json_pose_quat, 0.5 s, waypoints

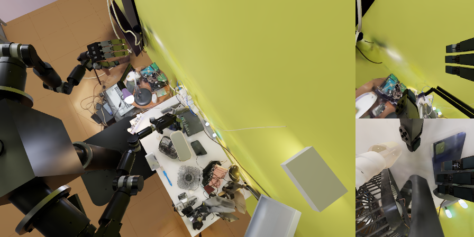R 446 -86 26, -21 -61 -77, -91 41 -7, 81, tips -112 -53 139, -132 -137 119, -109 -162 138, -85 -183 130. L 416 444 295, 78 2 -63, 63 -1 78, 114, tips -112 41 144, -161 174 130, -136 197 129, -109 216 121. Camera 393 -329 1278, 13 22 -97, 85 -52 0
{"right": {"position": [0.446, -0.086, 0.026], "rotation": [0.266, 0.498, -0.797, 0.213], "gripper": 0.081, "thumb": [-0.112, -0.053, 0.139], "index": [-0.132, -0.137, 0.119], "middle": [-0.109, -0.162, 0.138], "ring": [-0.085, -0.183, 0.130]}, "left": {"position": [0.416, 0.444, 0.295], "rotation": [0.296, 0.638, 0.639, 0.311], "gripper": 0.114, "thumb": [-0.112, 0.041, 0.144], "index": [-0.161, 0.174, 0.130], "middle": [-0.136, 0.197, 0.129], "ring": [-0.109, 0.216, 0.121]}}

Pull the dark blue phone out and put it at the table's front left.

{"right": {"position": [0.434, -0.077, 0.025], "rotation": [0.264, 0.506, -0.793, 0.215], "gripper": 0.080, "thumb": [-0.111, -0.054, 0.138], "index": [-0.133, -0.138, 0.119], "ring": [-0.086, -0.183, 0.130]}, "left": {"position": [0.417, 0.443, 0.297], "middle": [-0.135, 0.196, 0.130], "ring": [-0.109, 0.215, 0.122]}}
